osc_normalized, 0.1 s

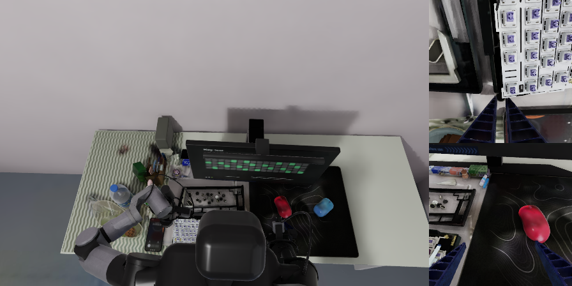R 248 -222 103, 82 11 -56, 14 -99 0, 103. L 278 231 19, -1 -12 -99, -100 6 1, 15. Camera -29 -7 1339, 48 3 -88, 3 -100 -2

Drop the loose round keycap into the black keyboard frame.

[0.000, 0.000, 0.000, 0.000, 0.000, 0.000, -1.00, 0.008, 0.000, 0.061, 0.000, 0.000, 0.000, 1.00]
